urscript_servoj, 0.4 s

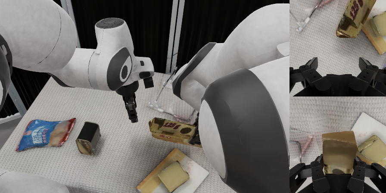R joints -61 -11 80 -152 52 147 23, 402 -97 118, 3 28 -96, -100 4 -2, 53. L joints 3 -12 -20 -152 -18 144 20, 408 115 176, 4 -13 -99, -93 -37 1, 85. Camera -120 -48 819, 67 16 -72, 23 -97 0
servoj([-1.0582, -0.1944, 1.4042, -2.6523, 0.9101, 2.5614, 0.3929]) # right
rq_move(95) # right
servoj([0.0497, -0.2059, -0.3515, -2.6567, -0.3072, 2.5190, 0.3512]) # left
rq_move(1) # left

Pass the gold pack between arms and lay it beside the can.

servoj([-0.9895, 0.1687, 1.3181, -2.5874, 0.4137, 2.7023, 0.7160]) # right
rq_move(215) # right
servoj([-0.0138, -0.1335, -0.3456, -2.5753, -0.3337, 2.4879, 0.6165]) # left
